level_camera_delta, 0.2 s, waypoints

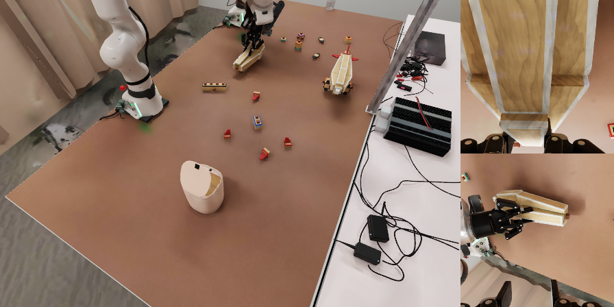R 55 498 1116, -19 74 65, -51 49 -71, 44. L 70 759 1326, -39 72 -57, 83 1 -55, 32. Camera 848, -3 78 62, 100 3 0

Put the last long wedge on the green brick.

R500500500500500500501 L497509500499500502468
